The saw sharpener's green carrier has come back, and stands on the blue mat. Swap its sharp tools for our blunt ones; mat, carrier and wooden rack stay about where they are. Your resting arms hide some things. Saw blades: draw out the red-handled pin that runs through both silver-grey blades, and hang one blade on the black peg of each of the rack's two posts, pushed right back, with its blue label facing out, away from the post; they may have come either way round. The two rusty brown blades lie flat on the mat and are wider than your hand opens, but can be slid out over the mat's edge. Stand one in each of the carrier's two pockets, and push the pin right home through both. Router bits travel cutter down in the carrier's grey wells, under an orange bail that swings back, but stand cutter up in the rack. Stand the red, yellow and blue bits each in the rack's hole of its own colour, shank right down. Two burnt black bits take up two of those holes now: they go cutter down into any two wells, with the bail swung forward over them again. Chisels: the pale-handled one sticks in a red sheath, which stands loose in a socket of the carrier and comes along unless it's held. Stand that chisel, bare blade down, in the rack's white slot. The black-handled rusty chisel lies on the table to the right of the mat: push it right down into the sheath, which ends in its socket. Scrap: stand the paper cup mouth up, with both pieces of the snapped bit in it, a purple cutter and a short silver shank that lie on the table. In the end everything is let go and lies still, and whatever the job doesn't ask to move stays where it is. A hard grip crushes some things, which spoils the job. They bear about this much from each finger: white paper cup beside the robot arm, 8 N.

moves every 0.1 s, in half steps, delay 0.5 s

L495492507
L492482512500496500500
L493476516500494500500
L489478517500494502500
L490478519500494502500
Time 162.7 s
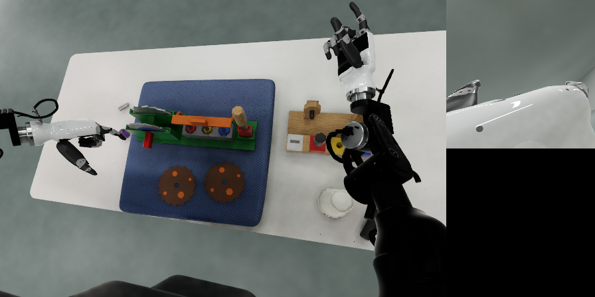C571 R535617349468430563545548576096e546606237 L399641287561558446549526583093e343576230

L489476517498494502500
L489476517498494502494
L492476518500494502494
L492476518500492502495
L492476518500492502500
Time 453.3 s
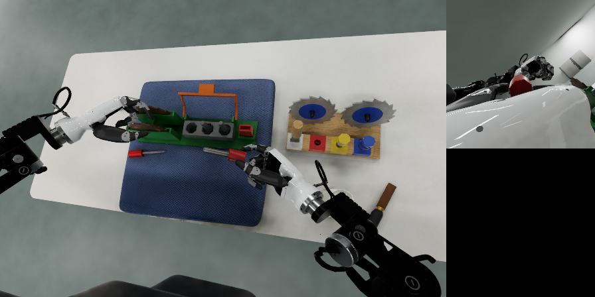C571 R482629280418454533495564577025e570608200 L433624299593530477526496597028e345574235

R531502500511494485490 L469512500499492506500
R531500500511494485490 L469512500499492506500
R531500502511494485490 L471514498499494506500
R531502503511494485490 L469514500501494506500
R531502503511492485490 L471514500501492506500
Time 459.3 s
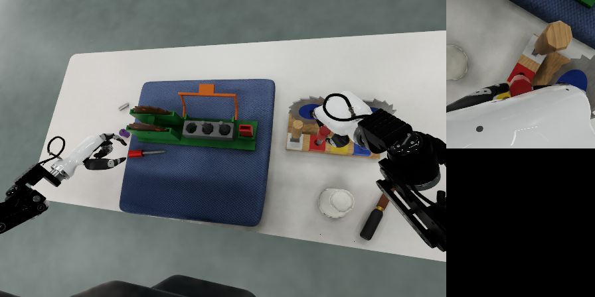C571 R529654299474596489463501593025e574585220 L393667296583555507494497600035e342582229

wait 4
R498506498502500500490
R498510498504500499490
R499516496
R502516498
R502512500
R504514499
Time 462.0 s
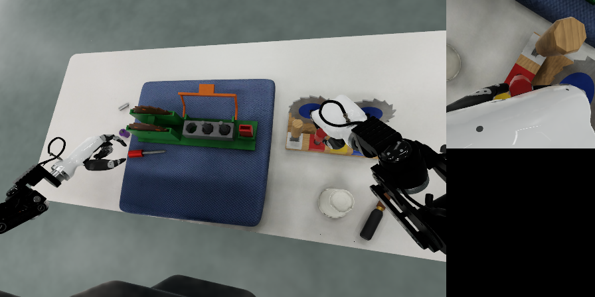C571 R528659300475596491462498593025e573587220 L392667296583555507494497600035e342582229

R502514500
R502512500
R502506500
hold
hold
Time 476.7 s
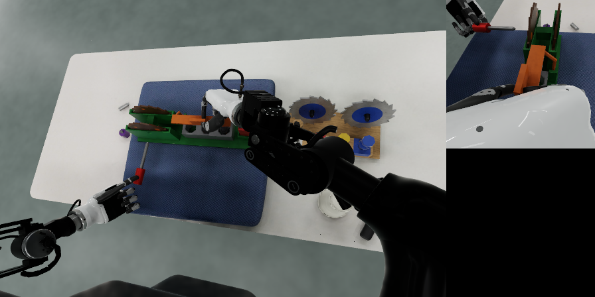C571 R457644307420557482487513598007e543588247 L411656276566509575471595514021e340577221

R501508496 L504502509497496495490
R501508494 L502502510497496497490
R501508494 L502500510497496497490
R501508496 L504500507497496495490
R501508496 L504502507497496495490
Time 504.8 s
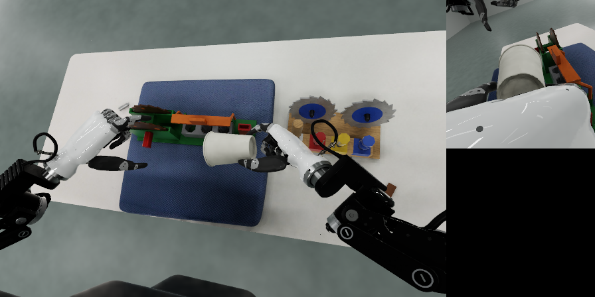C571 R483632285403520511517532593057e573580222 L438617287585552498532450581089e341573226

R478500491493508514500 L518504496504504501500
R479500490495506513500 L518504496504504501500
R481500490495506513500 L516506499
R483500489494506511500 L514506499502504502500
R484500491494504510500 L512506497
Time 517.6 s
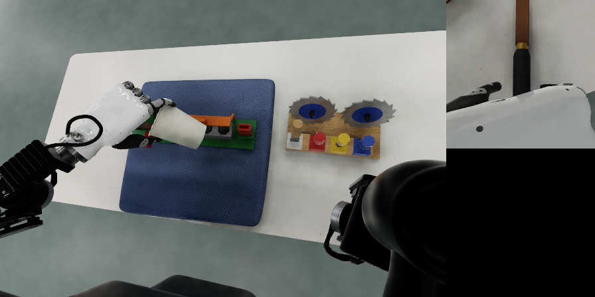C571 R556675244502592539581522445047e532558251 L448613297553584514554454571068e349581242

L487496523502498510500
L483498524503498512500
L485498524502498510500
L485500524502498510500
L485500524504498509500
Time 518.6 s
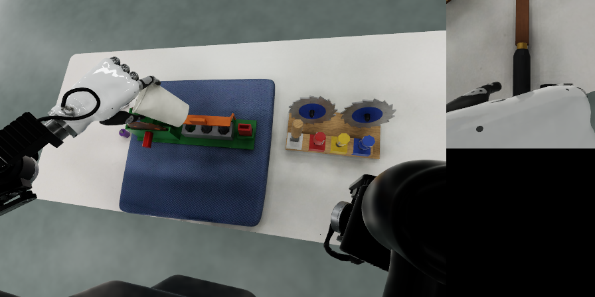C571 R556675244502592539581522445047e532558251 L439611309535591521559461570068e351577245

L486504521502500510500
L484506522502498510500
L487506523502498510500
L486506521502498510500
L486506521502498510500
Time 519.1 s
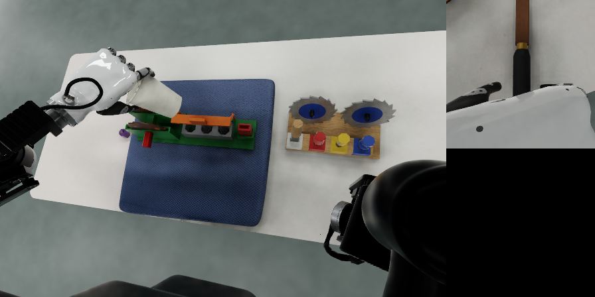C571 R556675244502592539581522445047e532558251 L435612314526594524562465571068e352576246

L486508521502498510500
L486510521502498510500
L486510521502498510500
L488510521502498508500
L488510521502500508500
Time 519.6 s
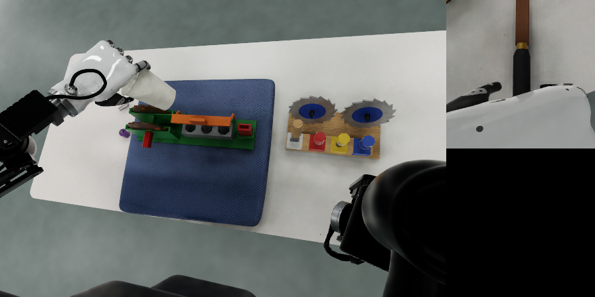C571 R556675244502592539581522445047e532558251 L431614320518595526564469571068e353575248

L488512519502500510500
L488512519504498509500
L488514519502498510500
L488514521502498510500
L488514521502498510500
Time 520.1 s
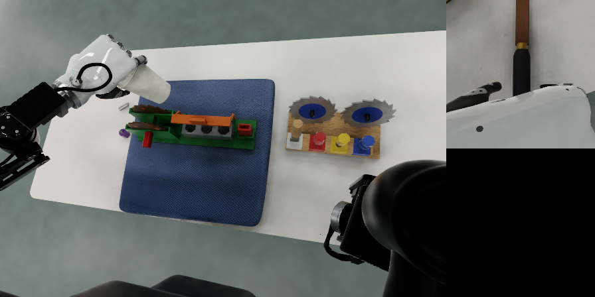C571 R556675244502592539581522445047e532558251 L427617325509596528565473571068e355575250

L490516519502498508500
L488516519502498510500
L489516517502498510500
L491516516502498508500
L489520517502498510500
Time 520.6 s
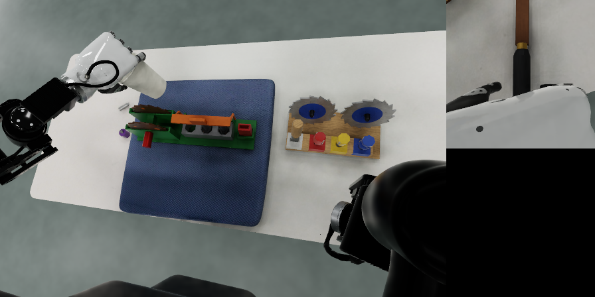C571 R556675244502592539581522445046e532558251 L423620331500595531566477571068e357575251

L490520519502500510500
L493518516502500508500
L491520514502498508500
L491522514502498510500
L491524516502498510500
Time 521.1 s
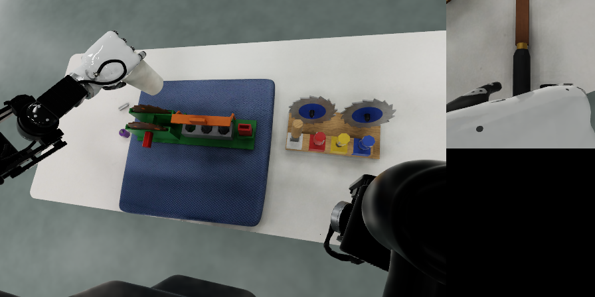C571 R556675244502592539581522445046e532558251 L419625335491594533567481572068e359576253

L493522514504498507500
L494524511504498507500
L492526512502498510500e517494513
L493526514502498510500e519490514
L498508519504500507500
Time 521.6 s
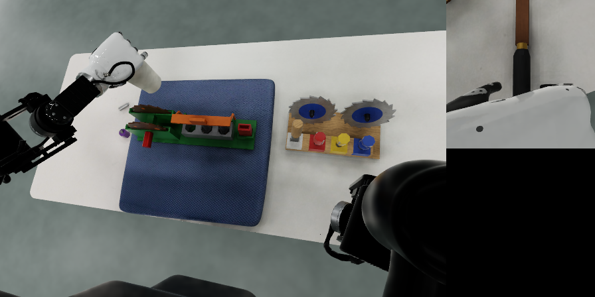C571 R556675244502592539581522445046e532558251 L416630340482592535567486573068e362577256

L499516513504500507500
L498522511504498507500
L497524507502498508500
L497522507502500508500e519494512
L497518507501500506500e517490511
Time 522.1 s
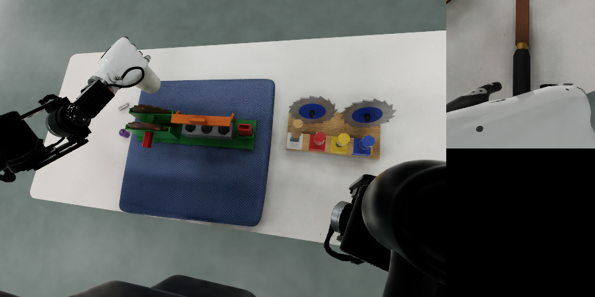C571 R556675244502592539581522445046e532558251 L414636342475590536567489573068e365578258

L503504512503500503500
L500510508503498505500
L499514504
L500514502501500504500
L498512502e514494507
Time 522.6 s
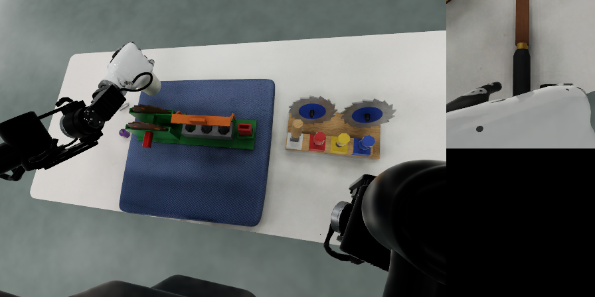C571 R556675244502592539581522445046e532558251 L412642344469587537567493574068e368579260

L498512502501500504500e514492509
L502500510
L503504505503500503500
L501506504
L500508502
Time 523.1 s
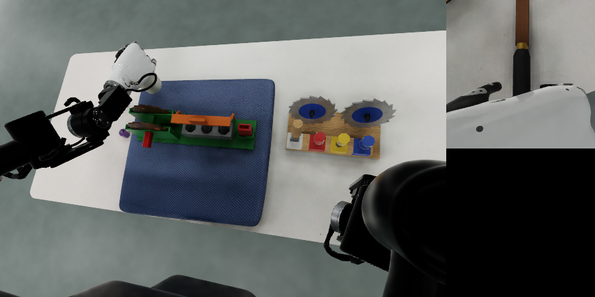C571 R556675244502592539581522445046e532558251 L411645345465586538567494574068e370579262

L498506502500498502500
L498506500
L498508500501500504500
L498510502
L500508502
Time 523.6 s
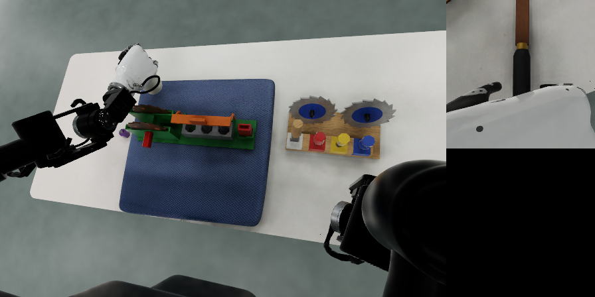C571 R556675244502592539581522445046e532558251 L411647346463584539567495574068e373579263

L500508502501498504500e511496506
L498508502e513496505
L505502505
L503502503
hold
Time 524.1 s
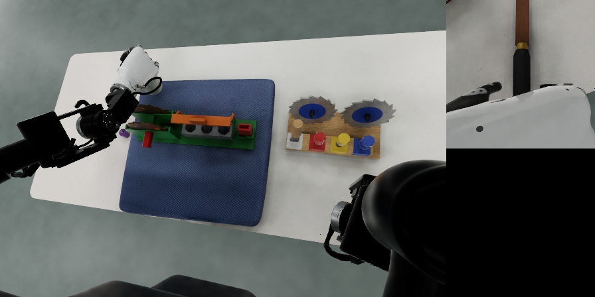C571 R556675244502592539581522445046e532558251 L411649347462584539567496574068e374580263

hold
hold
hold
L498504500
L498508500
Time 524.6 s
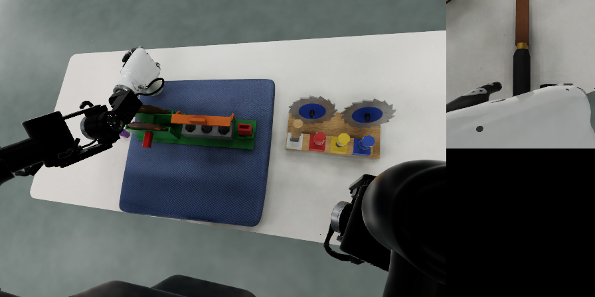C571 R556675244502592539581522445046e532558251 L411650347460583539566497575068e375580264

L498510500500500502500
L500508500
L500508500
L500508500
L500508498
L500508498498500502500
L500508500
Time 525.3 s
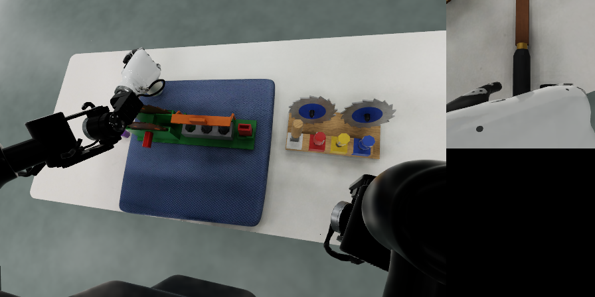C571 R556675244502592539581522445046e532558251 L411652347460583539566497575068e376581264

L500508500
L500508500
L500508500
L500508500
L500508498
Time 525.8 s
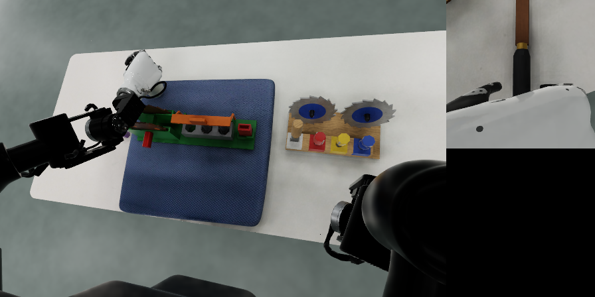C571 R556675244502592539581522445046e532558251 L411654347459582539566498575068e376582264

L500504500
hold
hold
hold
hold
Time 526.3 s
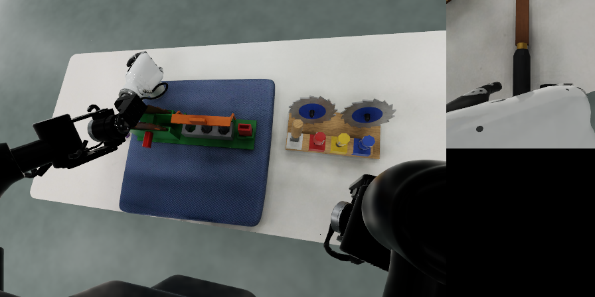C571 R556675244502592539581522445046e532558251 L410655347459583539566498575068e377583264

L500500498500500502526
L500500498500500502526
L500500500500500500512
hold
L502496498
L502494498
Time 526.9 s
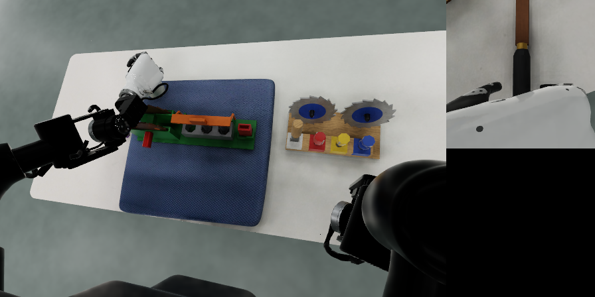C571 R556675244502592539581522445046e532558251 L410656347458582539566498575073e377583264

L505486495
L507478494
L511474494
L509474492
L509474492
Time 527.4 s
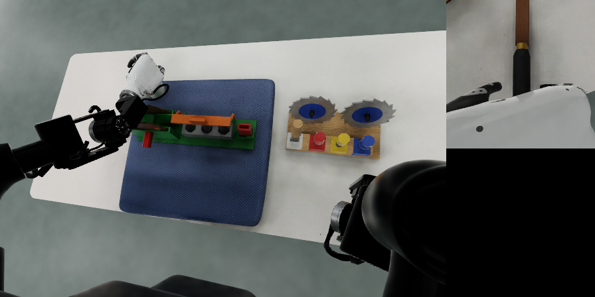C571 R556675244502592539581522445046e532558251 L411656346458582539566499575089e377583264

L509474492
L505472493497500495500
L499470494492498490500
L493466495491496486500
L490468494491496486500
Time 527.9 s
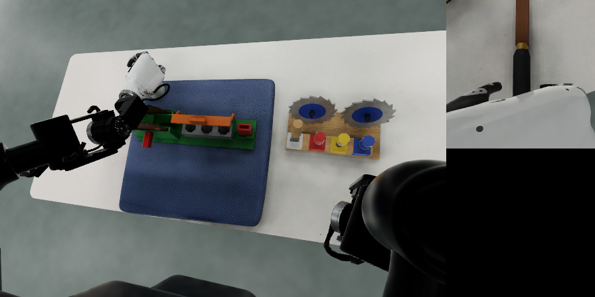C571 R556675244502592539581522445046e532558251 L413652344458582538566499575089e376581264

L486470491489498486500
L486472491488498484500
L481474490488496484496
L479478488488496484500
L477482487490496484500
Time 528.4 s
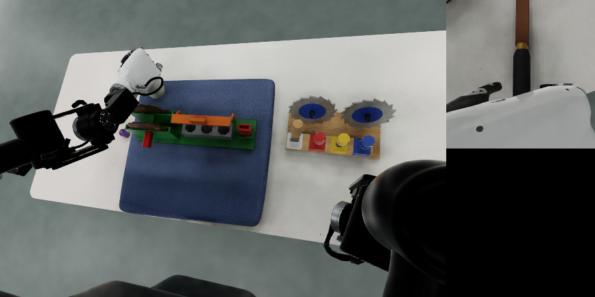C571 R556675244502592539581522445046e532558251 L414645341465588532565499576089e373576263

L473484487491496486500
L472490485489496488494
L473492487491496488494
L473496487491496488494
L473498487491496488500
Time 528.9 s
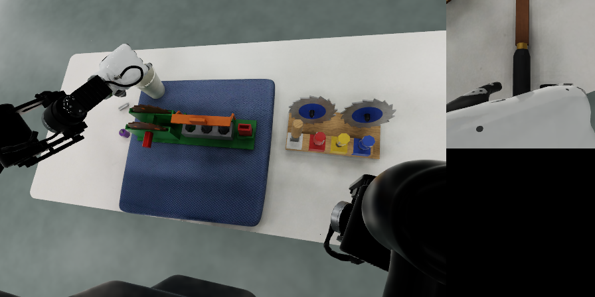C571 R556675244502592539581522445046e532558251 L411640338477595521564498577089e366571259

L471502488492498490495
L471504488492498491500
L471508488494496491495
L471508488494496491500
L471510488492496491500
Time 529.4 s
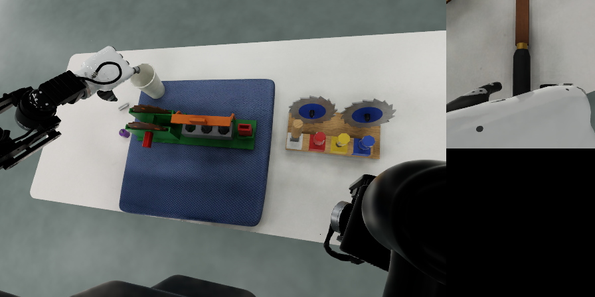C571 R556675244502592539581522445046e532558251 L406639333488599511562499578080e360569254

L473510489494496491500
L473514489494498493493
L473516487494498493493
L473516487494496493495
L475516487495496495500
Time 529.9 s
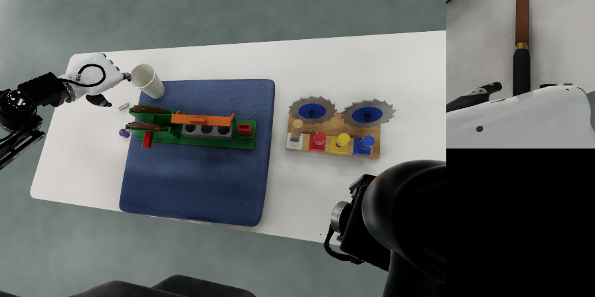C571 R556675244502592539581522445046e532558251 L400641330497600504561499579072e355569249

L475516489495498495495
L477518489494498493500
L476518491495498495495
L477520489495498495500
L478520491495498495500
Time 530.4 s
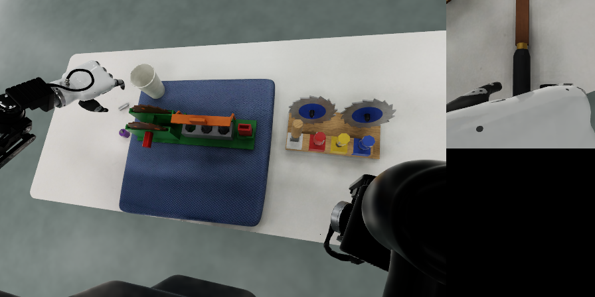C571 R556675244502592539581522445046e532558251 L395644327504600499560499580063e353569246

L477520489495498495500
L479520490497498497493
L479522490495498497493
L481524490495498495495
L482522492497498497500
